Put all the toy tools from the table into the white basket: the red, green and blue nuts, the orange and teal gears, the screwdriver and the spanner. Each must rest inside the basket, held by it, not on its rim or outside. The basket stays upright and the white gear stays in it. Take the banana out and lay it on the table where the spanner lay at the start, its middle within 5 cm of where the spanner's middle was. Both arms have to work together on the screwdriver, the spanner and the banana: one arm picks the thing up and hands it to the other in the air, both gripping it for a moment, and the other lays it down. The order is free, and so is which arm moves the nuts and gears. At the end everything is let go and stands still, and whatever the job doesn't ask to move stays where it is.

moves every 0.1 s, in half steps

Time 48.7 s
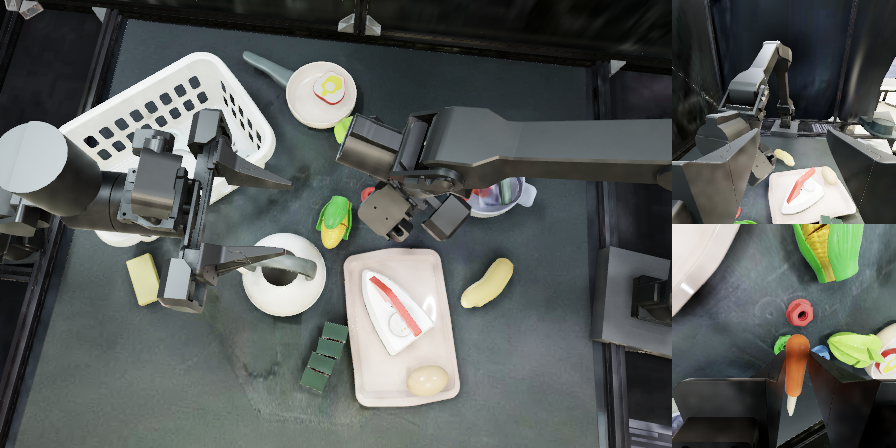C574 R526667312493596527427477564016 L492606280600501491491498400061

hold
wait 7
R494496499498502504490
R481484494498508516490
R462466484498514532490
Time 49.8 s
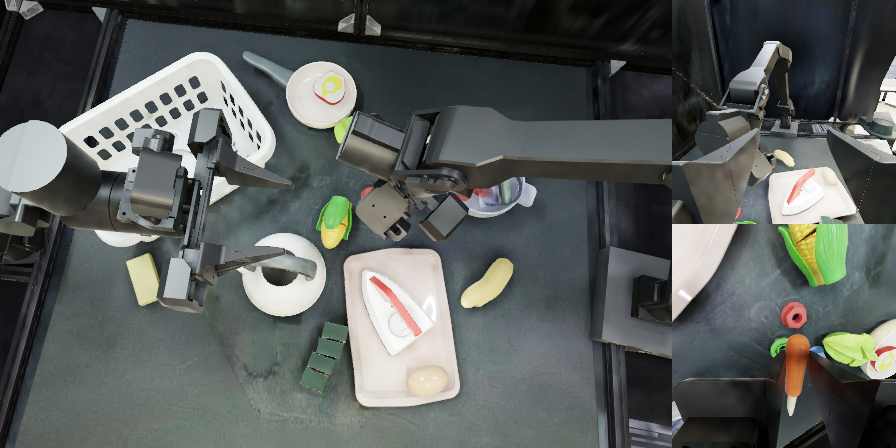C574 R525666312490596527429474565016 L492606280600501491491498400061

R445448476495522547490
R436428467491526559490
R431408459483526568490
R430390451476524575490
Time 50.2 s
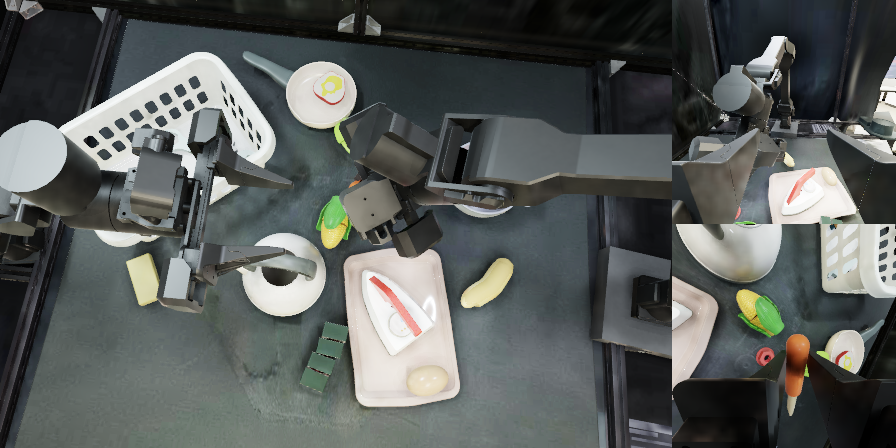C574 R511649304453585525460454580016 L492606280600500491491498400061

R435374443468522578490
R449360437462518579490
R464356432460510577490
R480356430460504571490
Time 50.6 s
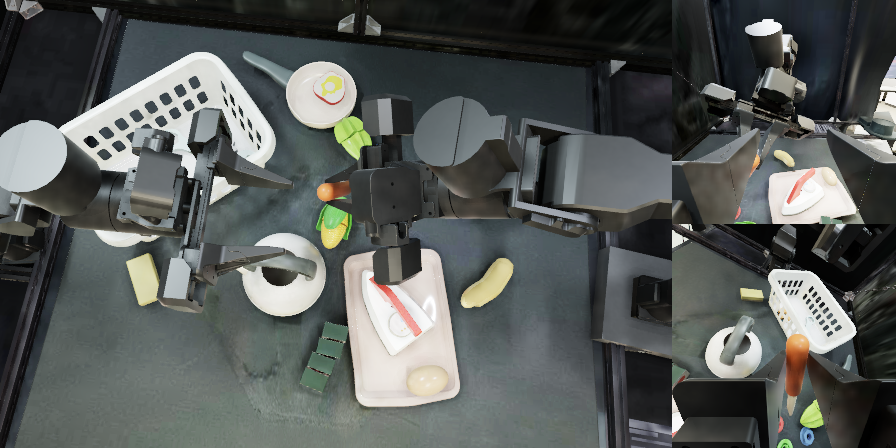C574 R501622292417554515494465593016 L492606280600500491491498400061

R495364434459498563490
R507378441462494555490
R514398448467492546490
R516424460476492533490
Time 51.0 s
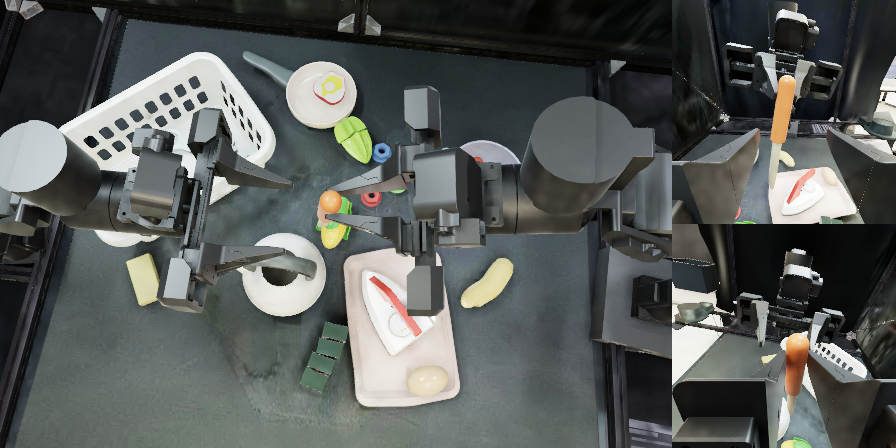C574 R501598281403523503500488599016 L492606280600500491491498400061

R511456477486494518490
R505484489495496507490
hold
hold
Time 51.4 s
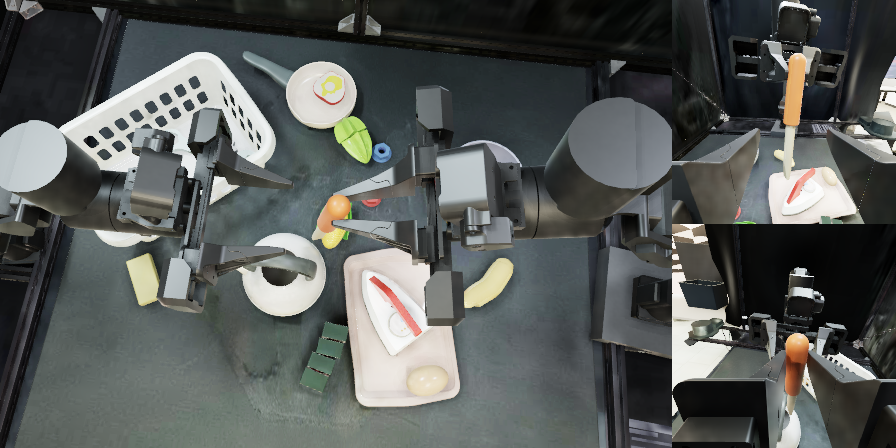C574 R502594278402518500499492600016 L492606280600501491491498400061

hold
hold
hold
L510496497505500506481
L522490498509500511481
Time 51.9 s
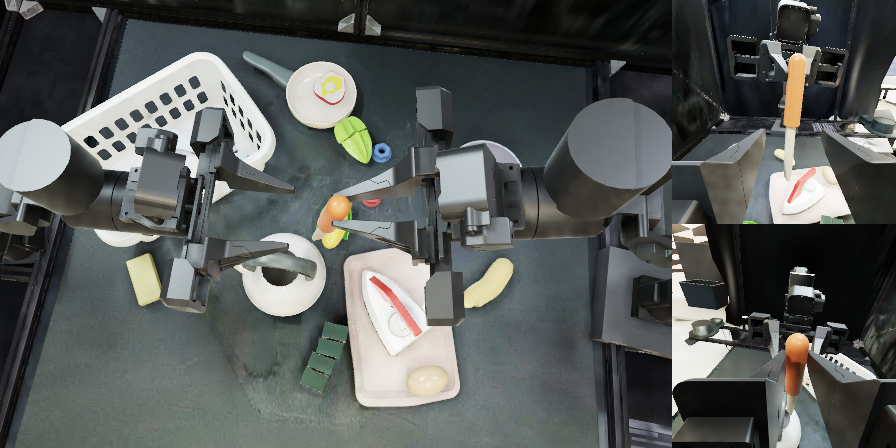C574 R502595278402518500499493600016 L494606280600503491491499400042

L526488497510500515491
L518492498507500511509
L516494498507500511500
L518492498507500511500
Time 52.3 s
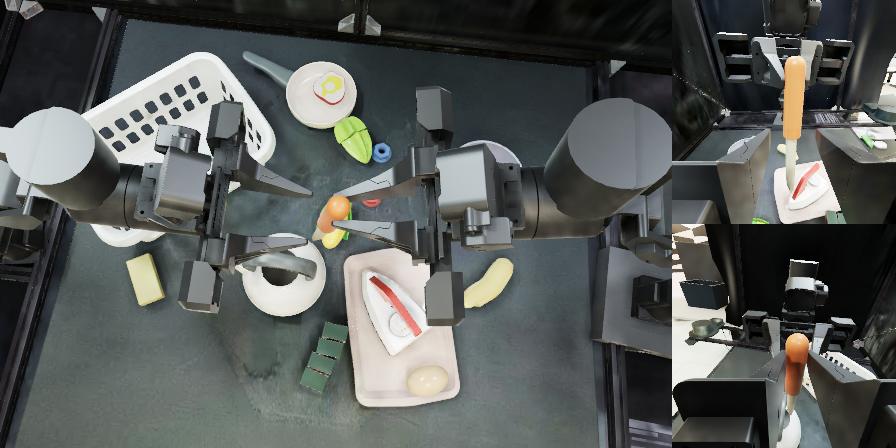C574 R502595278402518500499493600016 L498604279599512491490504401041

L522494498505500508500
L524498497
L522502498
L520500498
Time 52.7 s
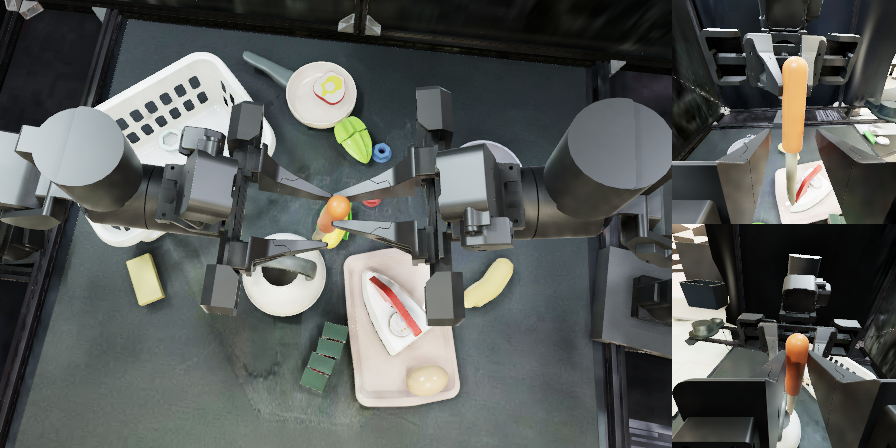C574 R502595278402518500499493600016 L502604279598515491490506401041

L512500499
L506500501
L506498501
L504500500500500500460
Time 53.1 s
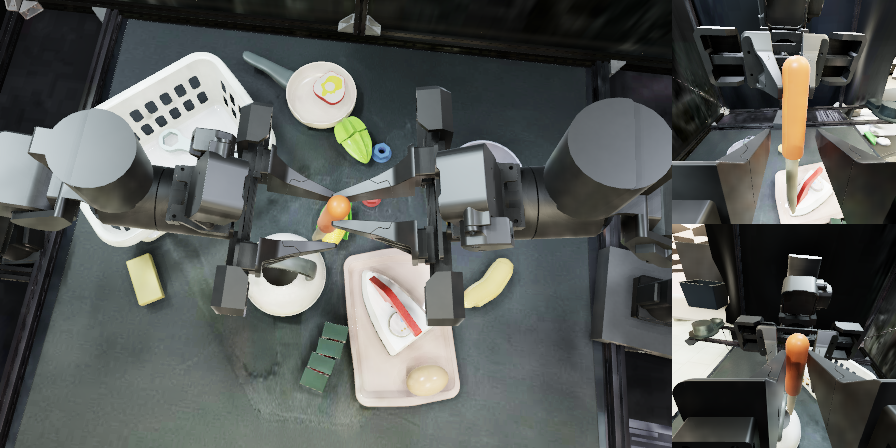C574 R502595278402518500499493600016 L504604278598515491490506401034

L502498500500500500460
L500500500500500500474
L500498500500500500484
L500500500500500500484
L500500500500500500484
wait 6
R500500500500500500523
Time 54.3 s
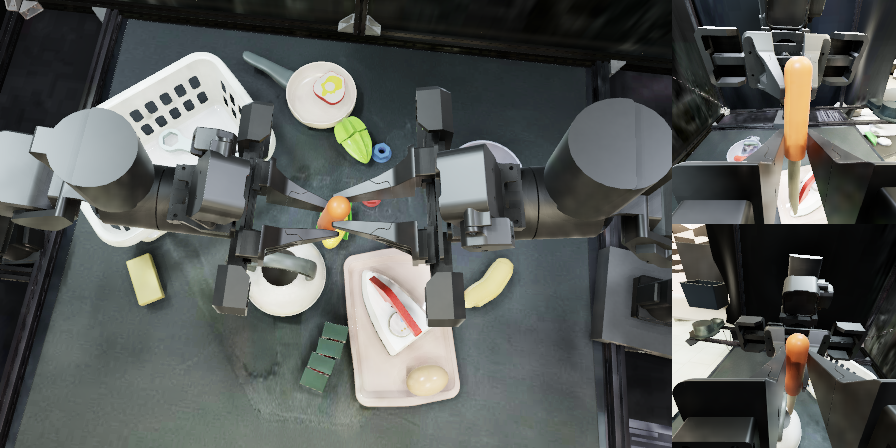C574 R502594278402518500498493600016 L504604279598515491490506401016

R500500500500500500523
R500500500500500500521
hold
hold
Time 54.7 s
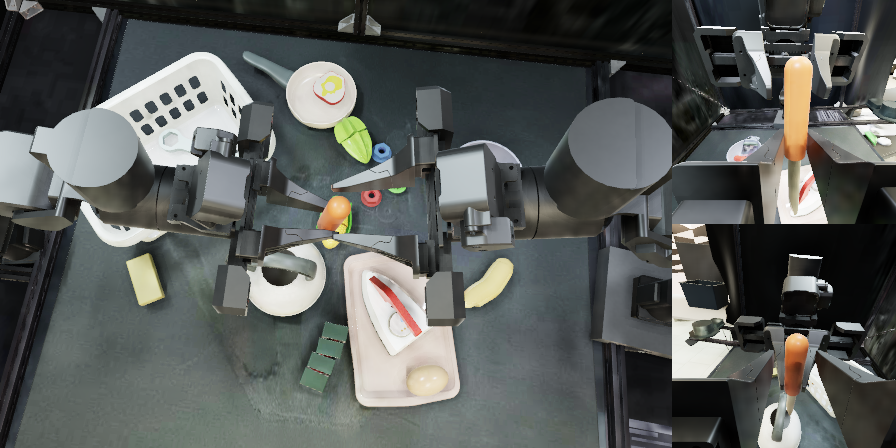C574 R502594278402518500499493600038 L504604279598515491490506401016

hold
hold
hold
R508492501500500500522 L490492501
R518484500500500500522 L480484502
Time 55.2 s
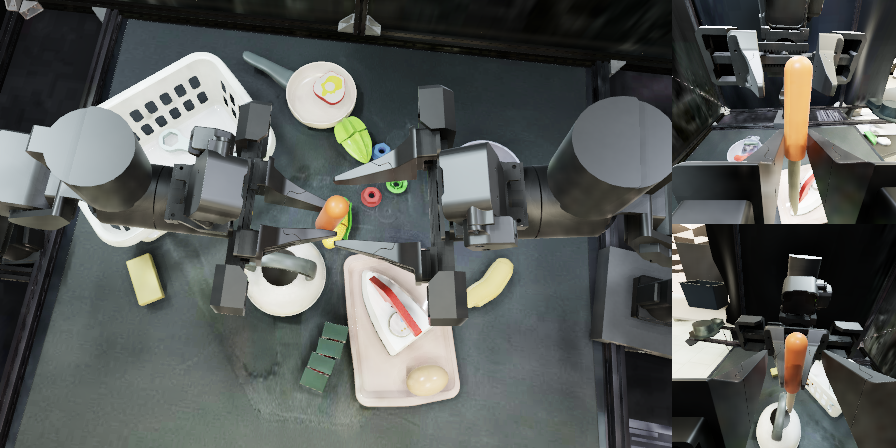C574 R503594278402518500499493600057 L503604279598516491490506401016

R524480501500500500510 L476480503
R522482500 L478480502
R522482500 L478480502
R514488500 L486486500
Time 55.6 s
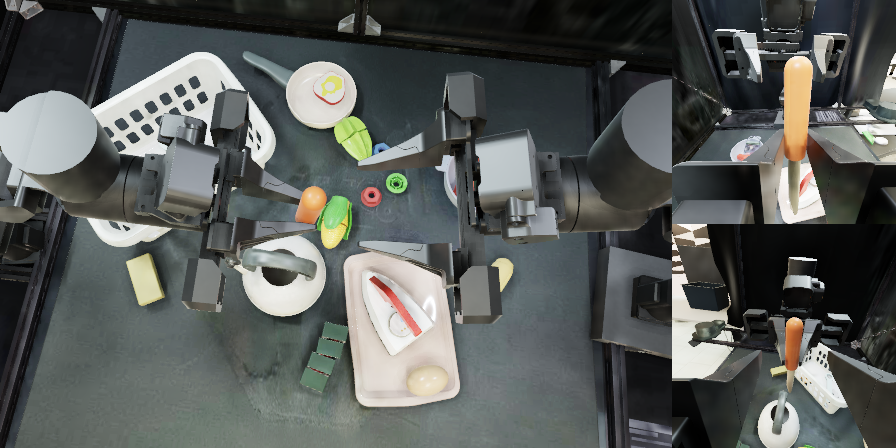C574 R507589279402518500499493600061 L499600279598516491490506401016

R506496499 L494492501
hold
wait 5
L496512515504496504490
L479550551516490516490
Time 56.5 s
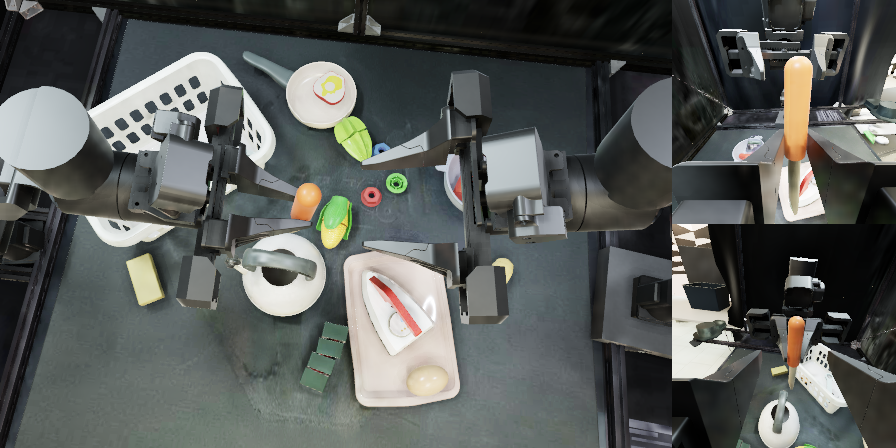C574 R508589278402518500499493600061 L498600280598516491490506401016

L454598596528484533490
L422638627538482550490
L389660637537482562490
L361668624532486567490
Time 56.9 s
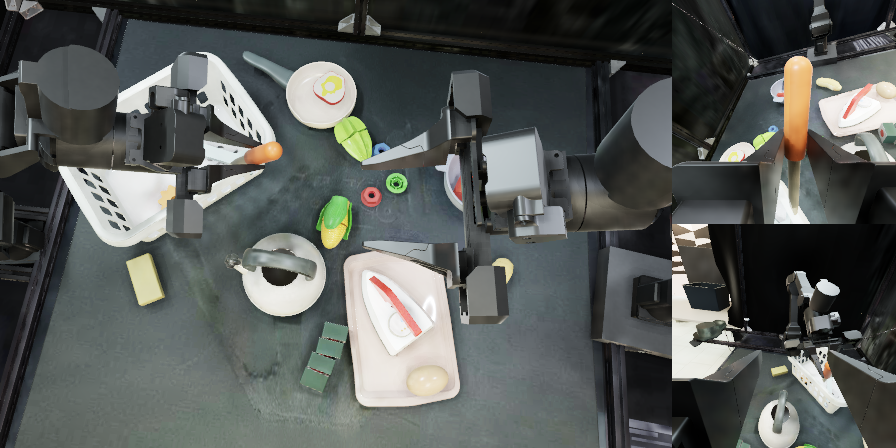C574 R508589278402518500499493600061 L479628307586550512496530405016

L346658598523490566490
L351636567513494559490
L375604536505498546490
L421564515501500528490
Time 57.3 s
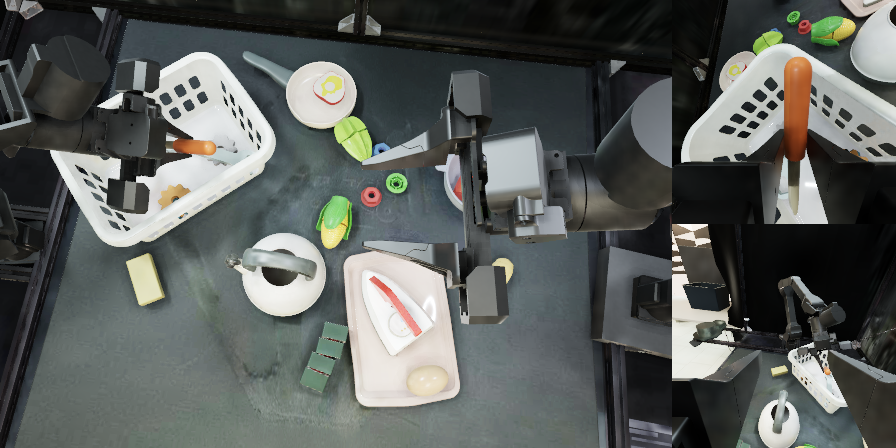C574 R508589278402518500499493600061 L452652319562576520487535407016

L470526503499500512490
L494504501
hold
hold
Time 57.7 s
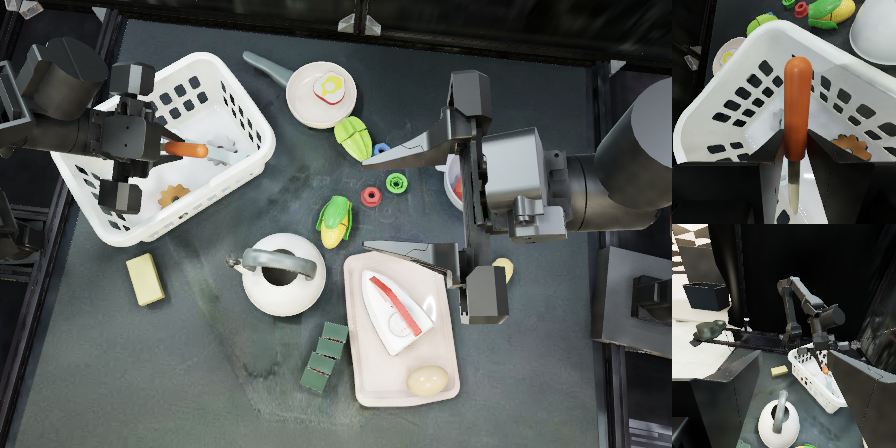C574 R508589278402518500499493600061 L450653319559578520486534407016

hold
hold
R504506500 L498510496493504511490
R508508499502502500500 L494520497486510522490
R510514499 L492524497483512528490
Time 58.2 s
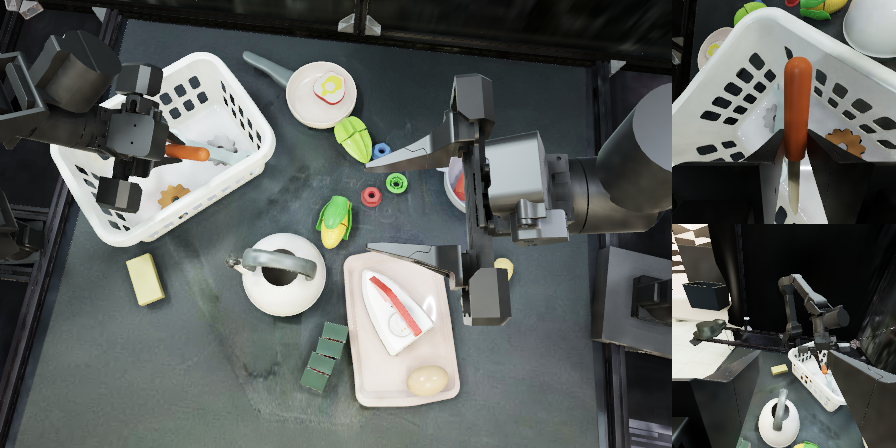C574 R509590278402518500499492600061 L449656319552584513480527406016

R508512499502504498500 L491526495481512528490
R508512499 L491524495483512528490
R510512499 L491524495483512530490
R510514499500504498500 L492524497483512530490
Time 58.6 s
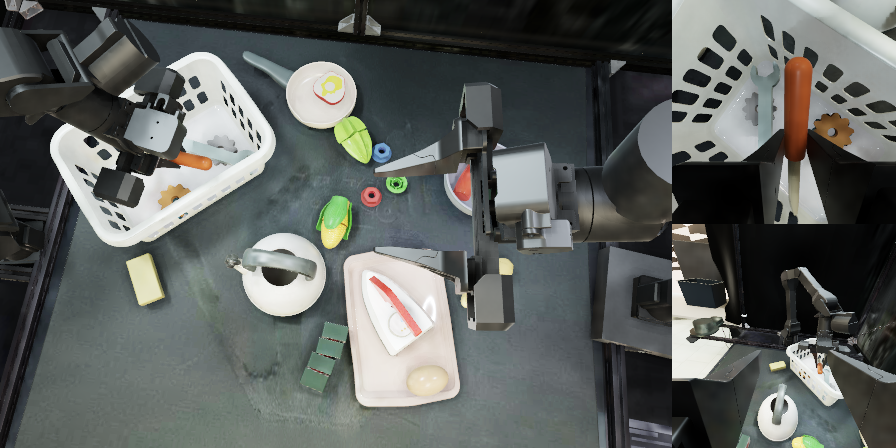C574 R511592278402519502501492600061 L447660318535594498468510406016

R510512499 L492524497481512528490
R508514499502502498500 L490524497481512528490
R508512501502502498500 L489522495481512528490
R510512497 L489522495483512530490
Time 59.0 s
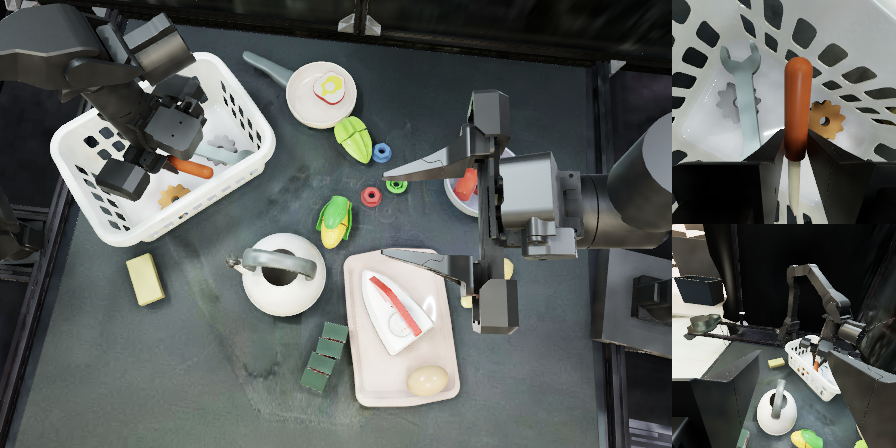C574 R513594278402520504502491600061 L445665317515598484461491409016

R510514499502504498500 L491524495483512530490
R510514499 L492524497483510528490
R508512499 L490522497481512528490
R508512499500502498500 L492520497488508519490
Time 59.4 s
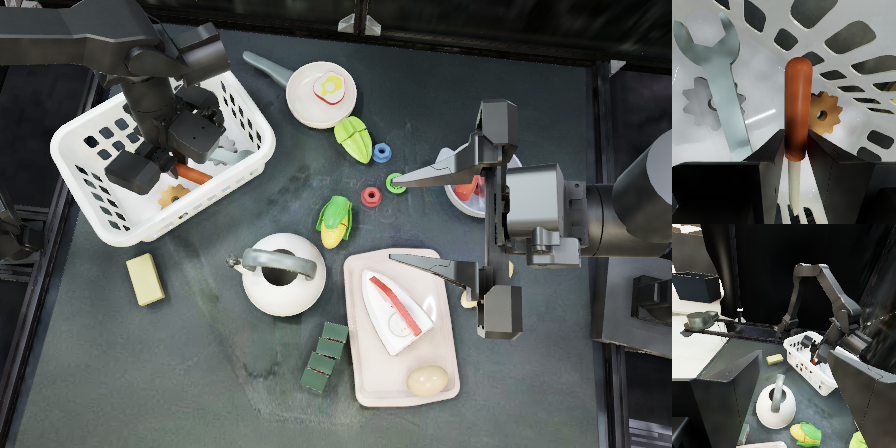C574 R514596278402520506504490599061 L444669317497596473457474413016

R510512499502504498500 L496518498495504509490
R510510499 L498518498
R510514499 L498518496498502504490
R506508499 L496512496
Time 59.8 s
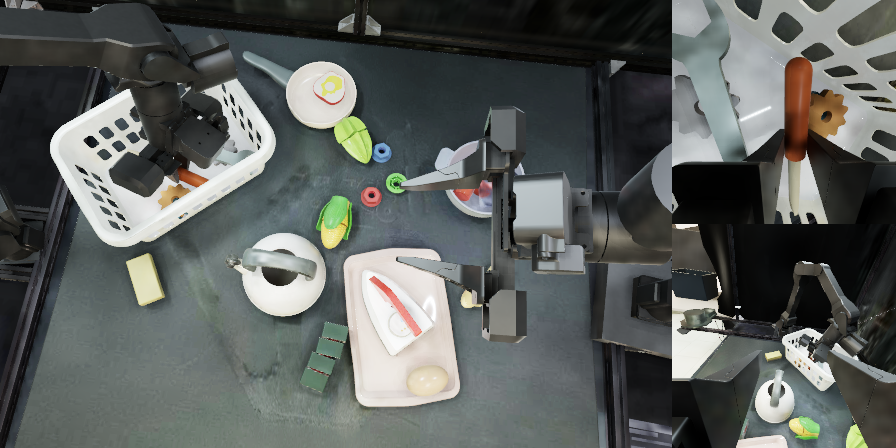C574 R516598277403521508506489599061 L443672316492595471457470415016

R506508499500502498500 L498504498
R506510499
R506508499
R502500500 L498502500500500500516
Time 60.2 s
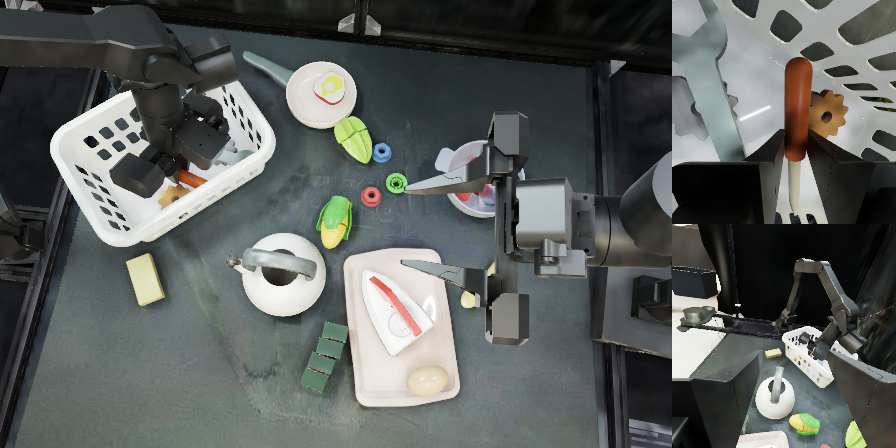C574 R517599277403522508506489599061 L443673316491595471457470415016

R500492498 L498502500500500500516
R500492498 L498500500500500500516
R500490500 L500492500
R500488500 L502486502
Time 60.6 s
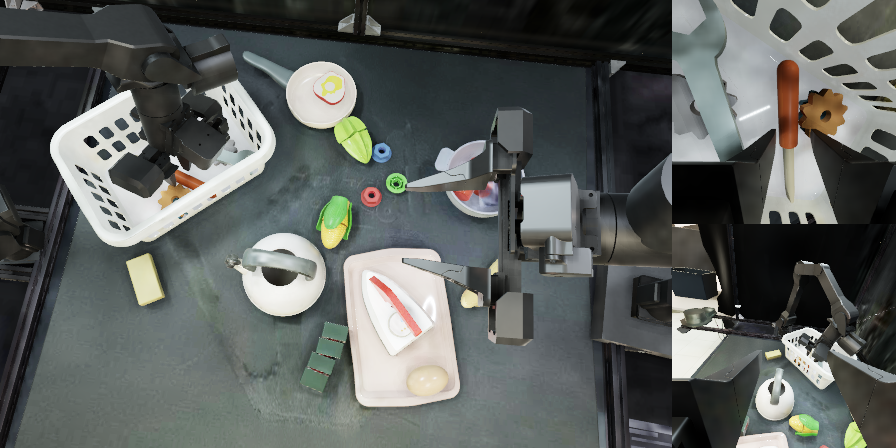C574 R517597277403522508506489599061 L443672316491595470457470415031

R500488500 L502482502
R500488500 L502482502
R500486500 L502484500508498497513
R500486500 L502486498515496494513
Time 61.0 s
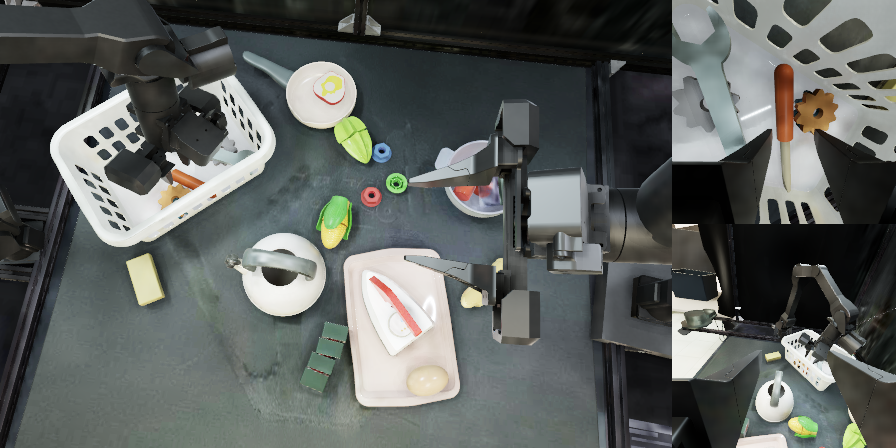C574 R517595277403522508506489599061 L444668316492596473457472414042

R500492500 L500492498511496495507
hold
hold
hold
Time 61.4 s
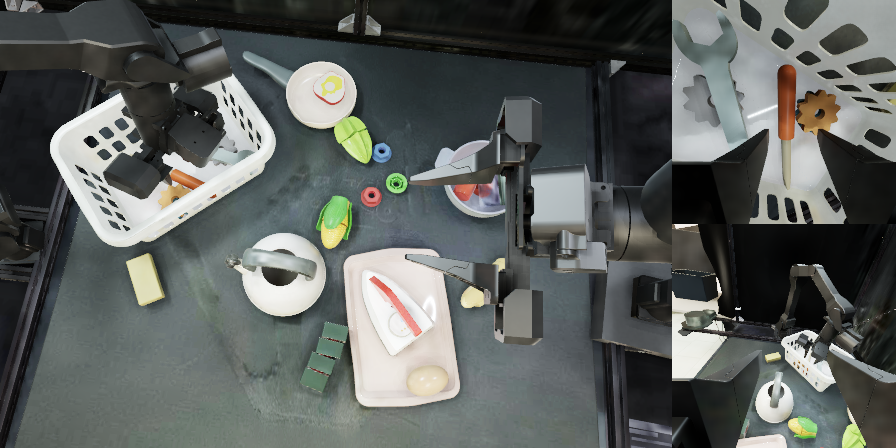C574 R518594277403522508506489599061 L444668316494597477458477412044

hold
L517488506506498495500
L565452523520492478500
L616404533536486458500
L638364529538480443500
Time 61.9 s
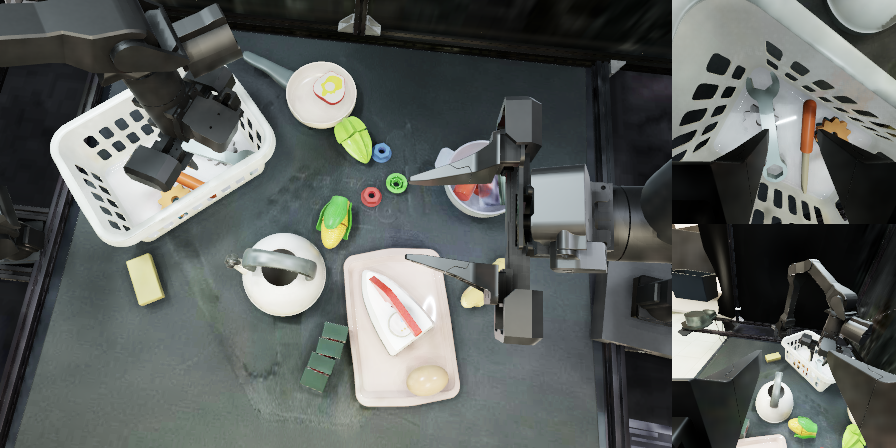C574 R518594277403522508506489599061 L455659320509599489459493409044

L623354516532482442500
L577390505518486460500
L532450500508494483500
L506490501
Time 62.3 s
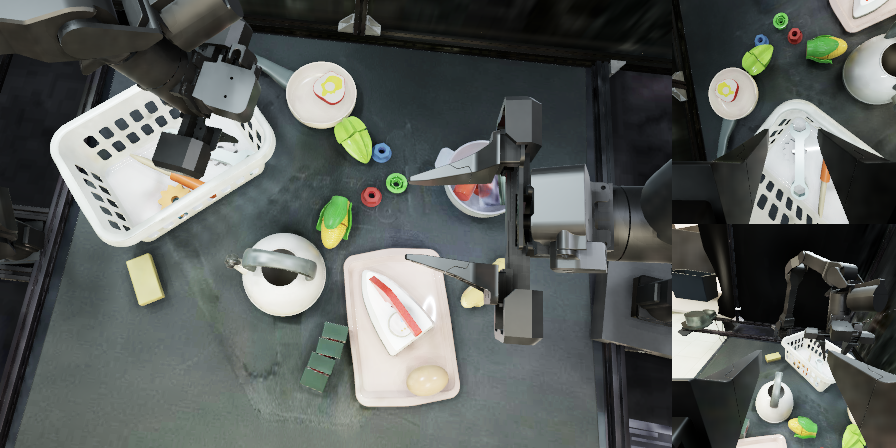C574 R518594277403522508506489599061 L473638321536593506470517406044

hold
hold
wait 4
L514506500498498498500
L552520500495492494500
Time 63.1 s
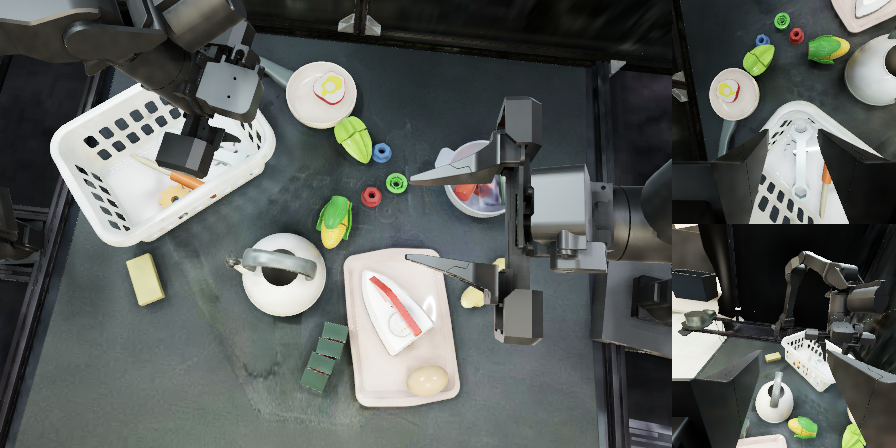C574 R518594277403522508506489599061 L475639322537593506471517406044

L600540495493486491500
L637560485489480487500
L654580473486478485500
L650592459484478486500
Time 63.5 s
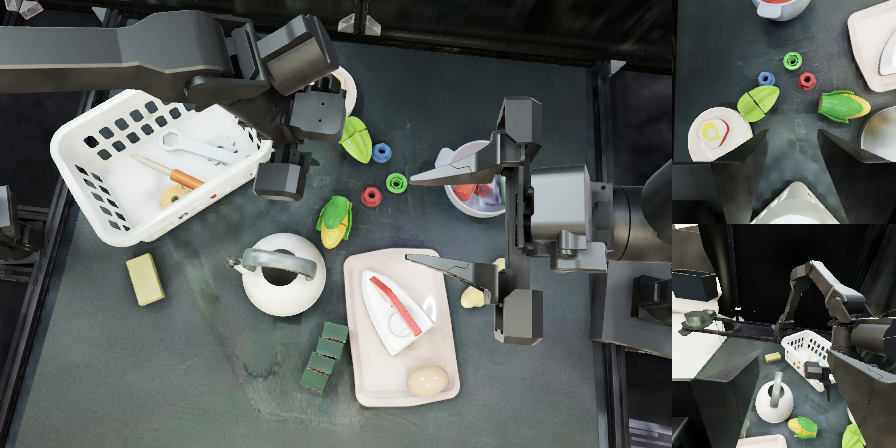C574 R518594277403522508506489599061 L498651318543590504483513402044

L634592453485478488500
L604582456485482490500
L563554471491490493500
L523522489496496496500
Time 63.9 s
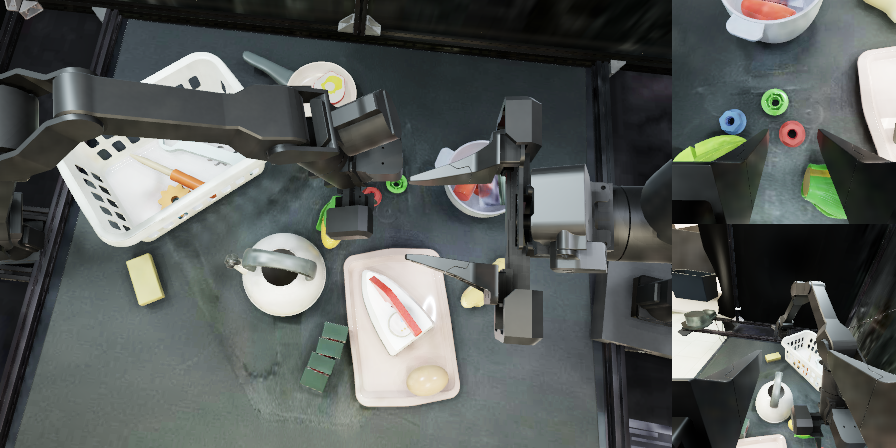C574 R518594277403522508506489599061 L519668310549587502496505400044

L504502500
hold
hold
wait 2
L500510498499498512500
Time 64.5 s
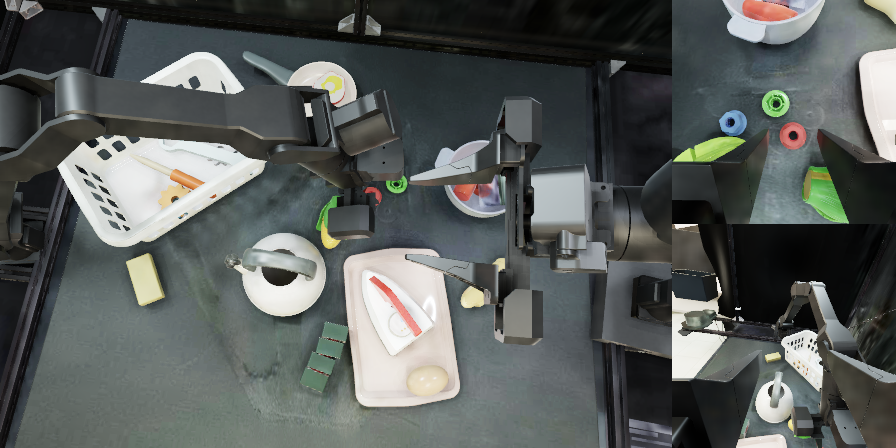C574 R518594277403522508506489599061 L520668310548588502497504400044

L498522498496496523500
L496528496493496527500
L498528498493496527500
L500516500496498517500
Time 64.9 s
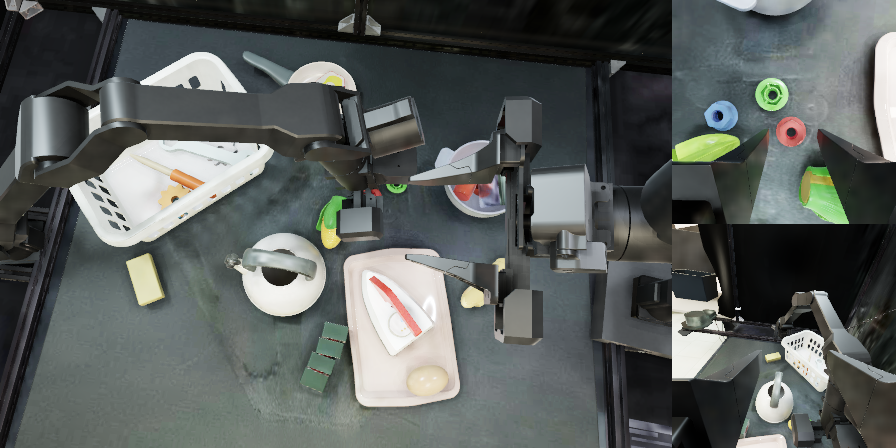C574 R518594277403522508506489599061 L519672310534594500499501400044

L500512500499500506500
L500514502
L500516500
L500516500
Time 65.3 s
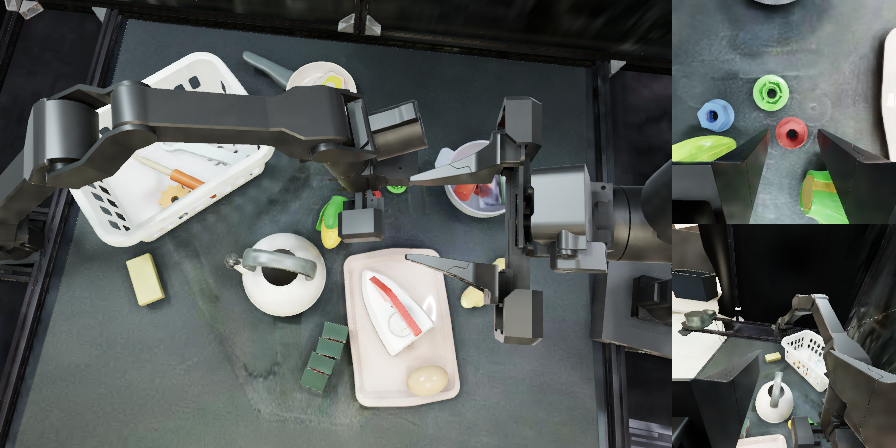C574 R518594277403522508506489599061 L519675310531595500499500400044

L500514500
L500510500
L500508500500500502463
L500504500500500500463
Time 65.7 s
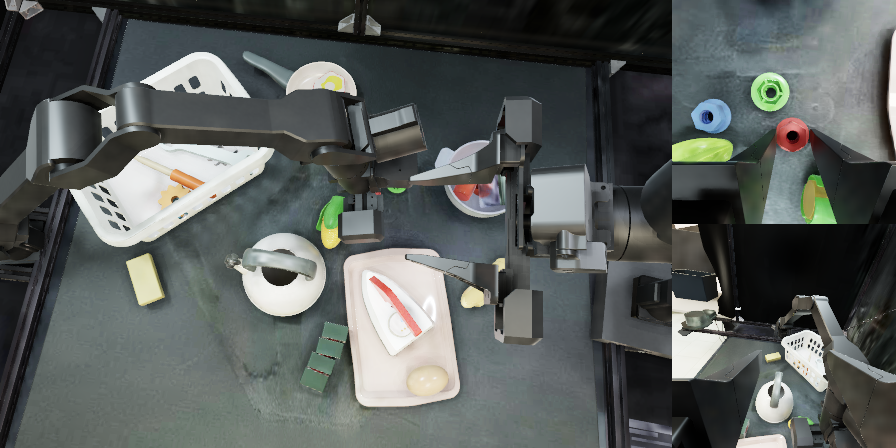C574 R518594277403522508506489599061 L519676310531595500499500400025

L500502498500500500477
L500502498500500500488
L500500500500500500488
L500500500502500500488
L500494500
L500488502
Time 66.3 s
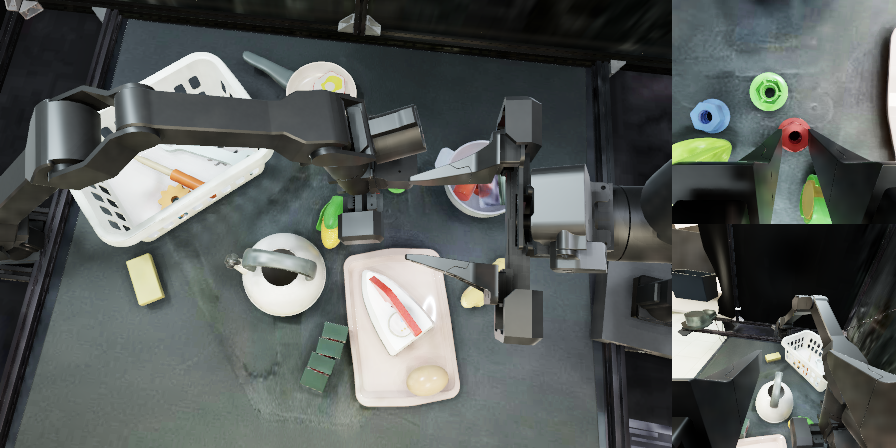C574 R518594277403522508506489599061 L519676309531595500499500400020

L500482502
L500480502
L502476502
L502472502498502502490
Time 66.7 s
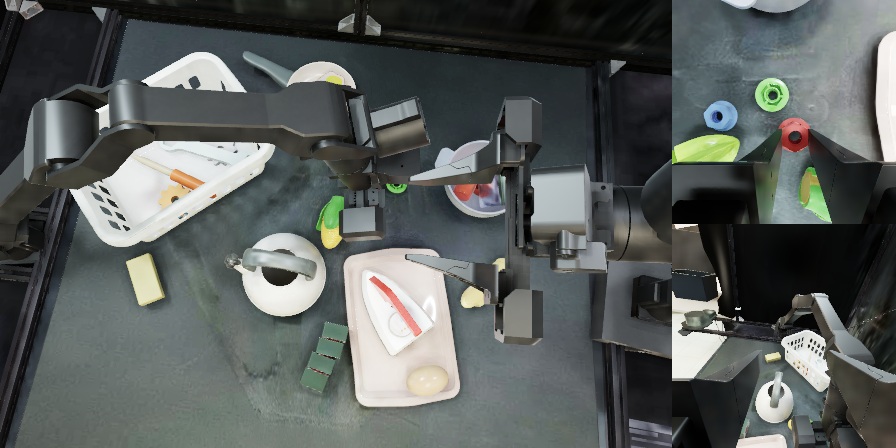C574 R518594277403522508506489599061 L520672310531595500499500400020

L504470502
L500484500
L500496498
hold
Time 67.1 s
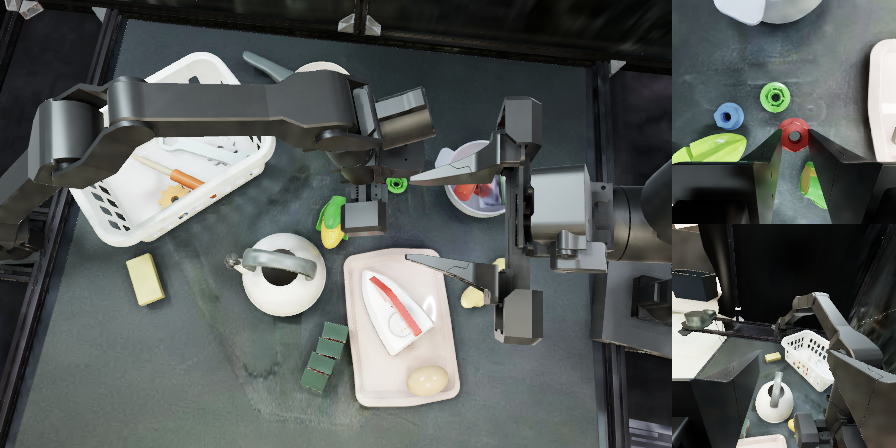C574 R518594277403522508506489599061 L520669310530595499499500400020

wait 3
L498496500
L488484501
L474470505502500500490
L462458504504500500490
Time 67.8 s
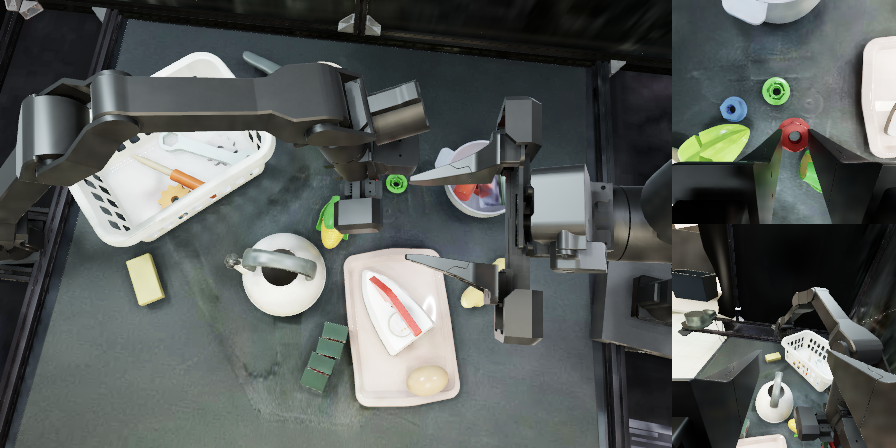C574 R518594277403522508506489599061 L517665310531595500498500400020

L448450506506500497490
L434444507506500497490
L420440507506500497490
L408440504506500497490
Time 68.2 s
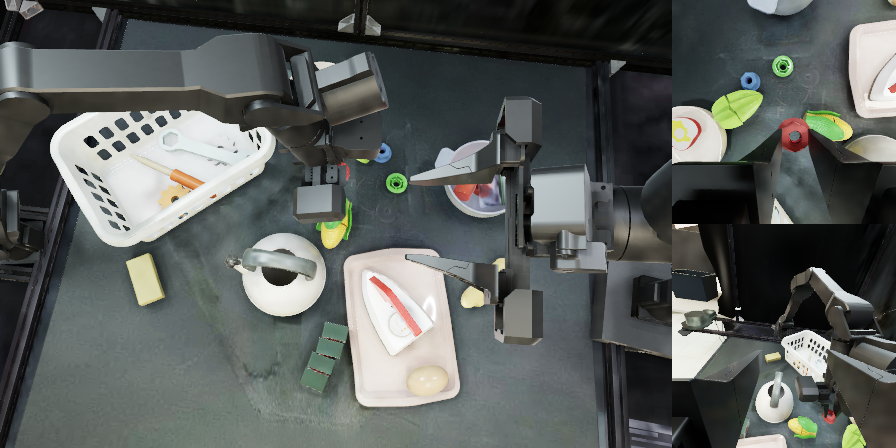C574 R518594277403522508506489599061 L506654312532595503498504400020

L396446502508502497490
L387454501508500497490
L381466497508500497490
L379478493508500497490
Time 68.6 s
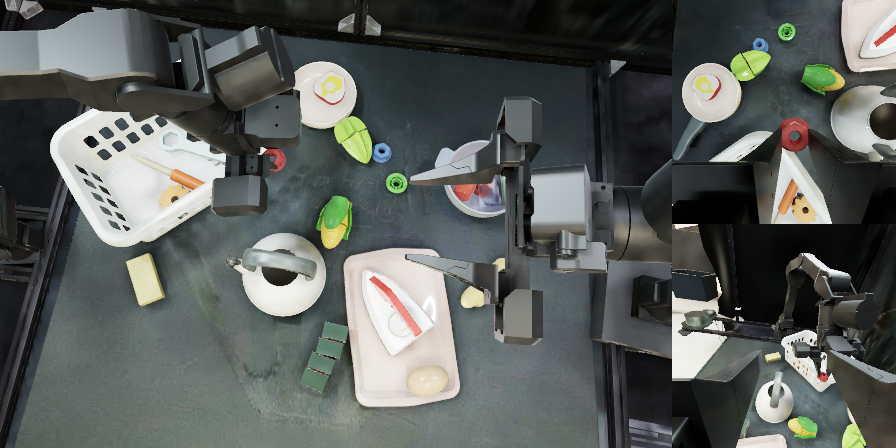C574 R518594277403522508506489599061 L480643312535593508498509400020

L377490494508500497490
L381502493508500497490
L386514491508500497490
L396524489508500497490
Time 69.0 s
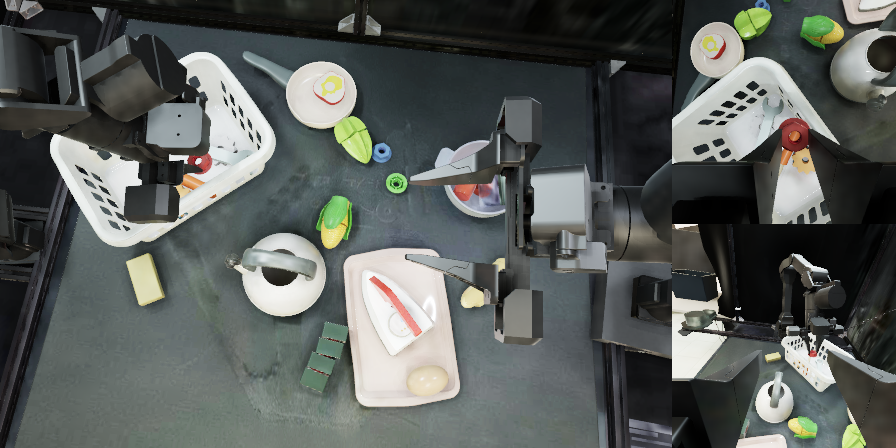C574 R518594277403522508506489599061 L457644310537592513498514401020

L406530490506500497490
L420532491506500497490
L433534493
L447530494504500500490
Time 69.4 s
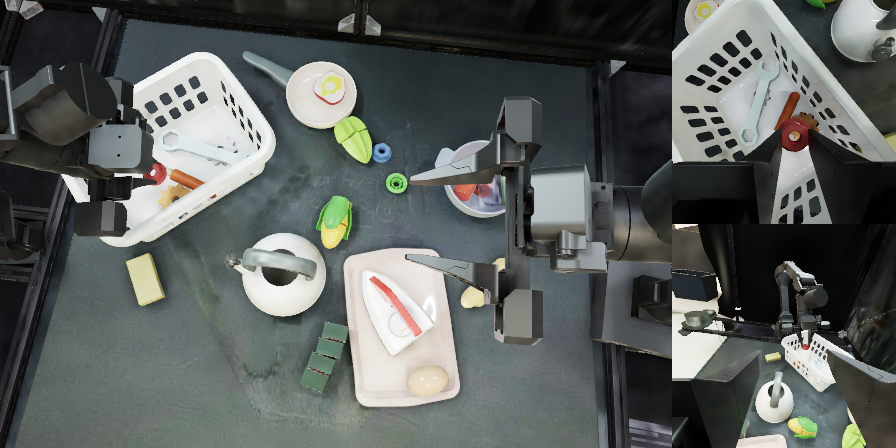C574 R518594277403522508506489599061 L441650309538591516499518402020

L463524496
L479514496
L492506499
hold
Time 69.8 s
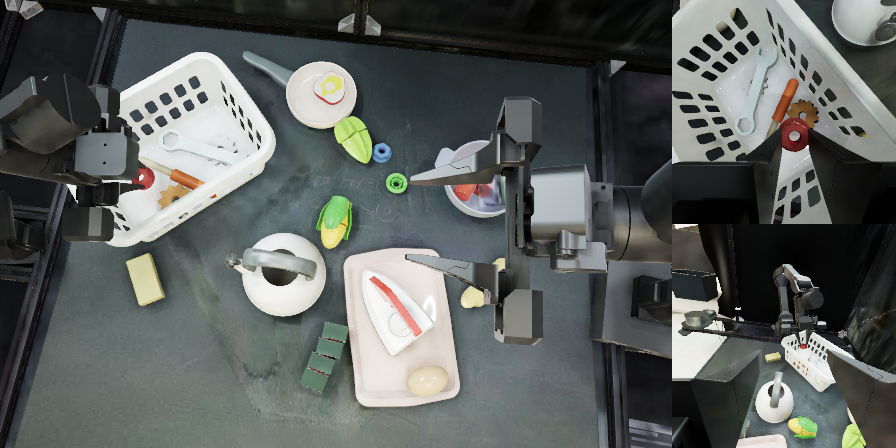C574 R518594277403522508506489599061 L437652308539591517499519402020

hold
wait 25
L496510502495508509490
L494520505490514519490
L494526505487518526490
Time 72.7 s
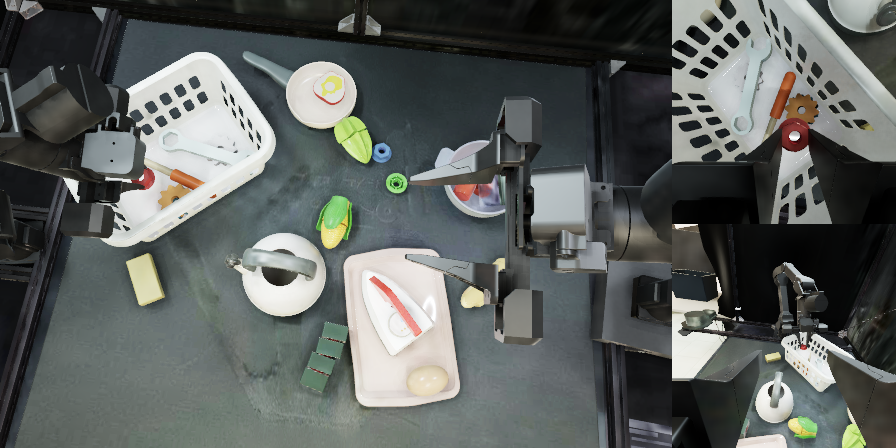C574 R518594277403522508506489599061 L437655309532594511491514401020

L494526505485518526490
L492526505485518526490
L492526503485520524490
L492526505485518524490
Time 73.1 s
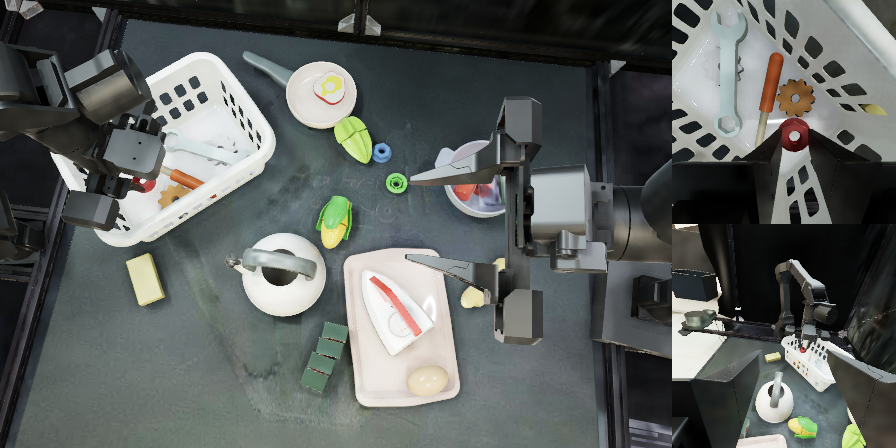C574 R518594277403522508506489599061 L435659310517599499479503402020

L492524505485518526490
L492524505485518526490
L492524505485518526490
L493524507485518526490
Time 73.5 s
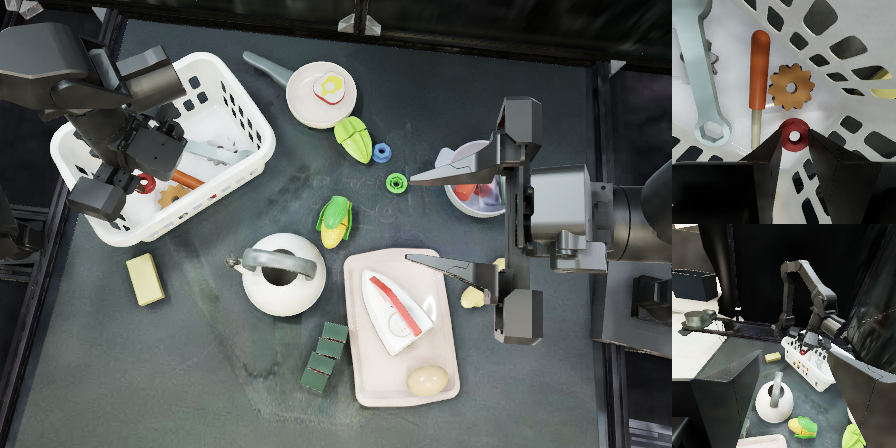C574 R518594277403522508506489599061 L433665311496599486467485407020

L494524505485518524490
L493524507485518526490
L491524507485518526490
L494522505492510515490
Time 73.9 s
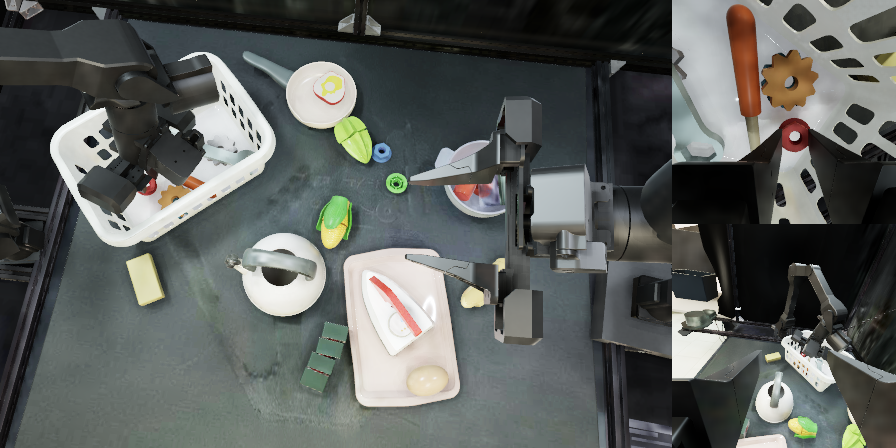C574 R518594277403522508506489599061 L432670312478595477460470414020

L496518502
L496518500
L498518502
L498512500
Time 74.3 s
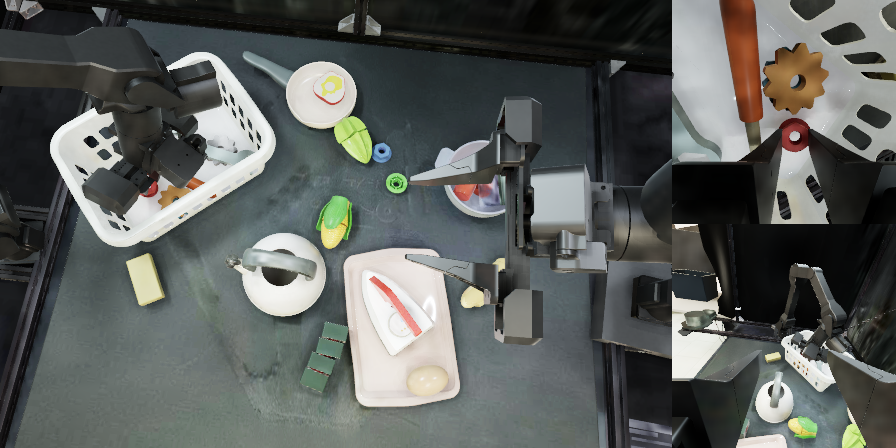C574 R518594277403522508506489599061 L432673312477595477460470414020

L498504500
L500500500500502500516
L500500500500500500516
L500500500500500500514
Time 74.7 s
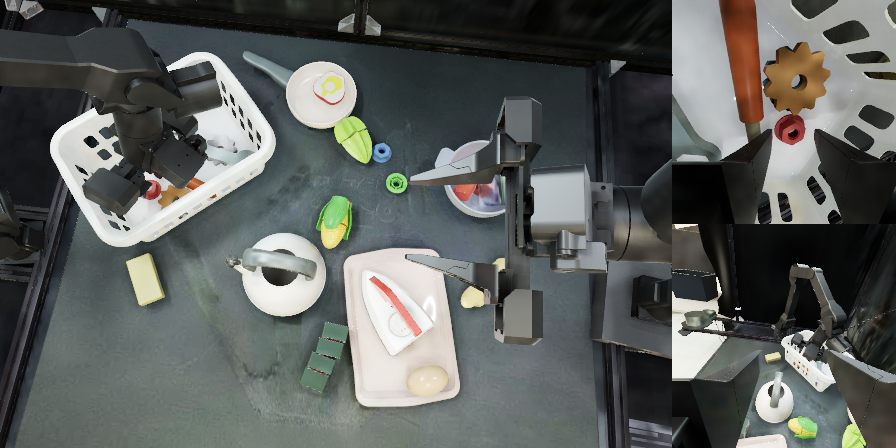C574 R518594277403522508506489599061 L432673312477595477460470414037

hold
hold
hold
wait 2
L502492498
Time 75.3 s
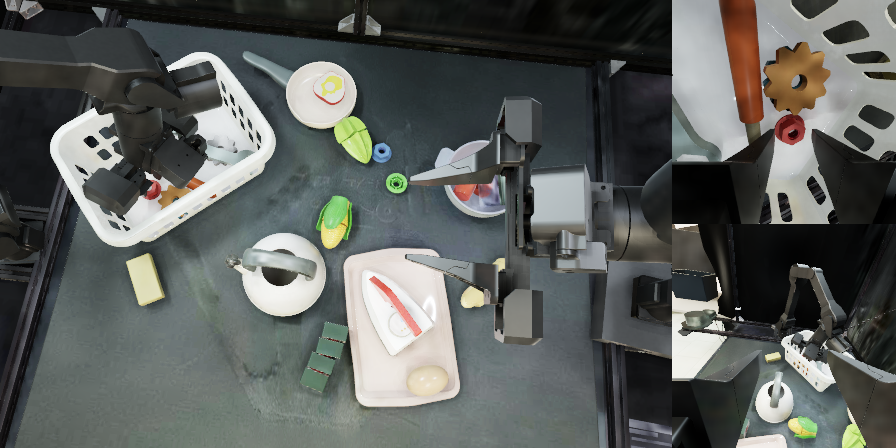C574 R518594277403522508506489599061 L432673312477595477460470414033

L502484498
L504478498
L504478500
L504480498
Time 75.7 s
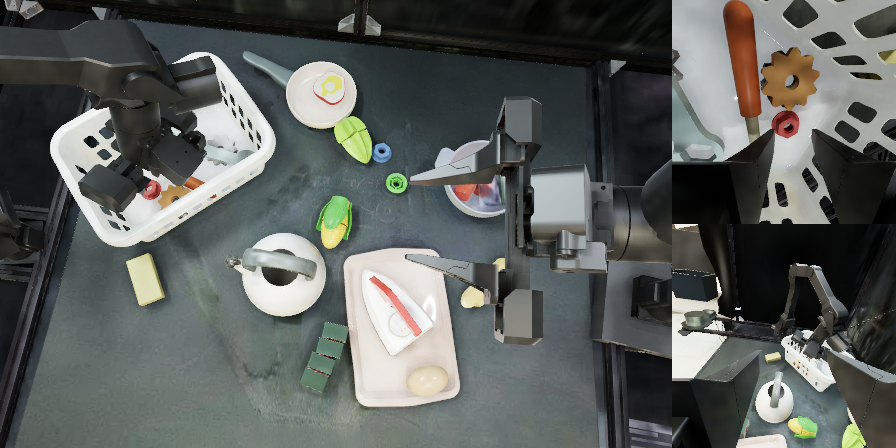C574 R518594277403522508506489599061 L432669312477595477459470414033

L504480498
L506478495503494488517
L507478493507488475517
L505478491509484469507
